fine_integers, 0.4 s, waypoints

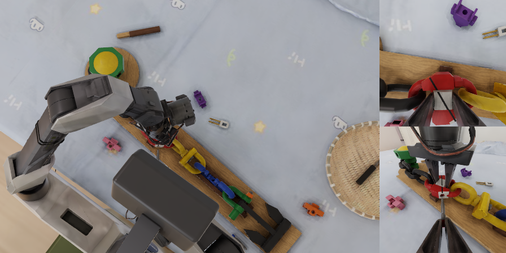R 192 89 56, 58 36 -73, 53 -85 0, 7. L 276 145 52, 0 0 -100, 8 -100 0, 27. Camera 167 -38 1190, 15 11 -98, 58 -82 0
19221,8927,5595,-26437,-7517,-10467,696,27594,14492,5220,31360,1276,-13,2659

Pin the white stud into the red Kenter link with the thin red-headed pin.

19580,9167,5378,-26442,-7550,-10462,0,27586,14511,4832,31387,1287,-61,0
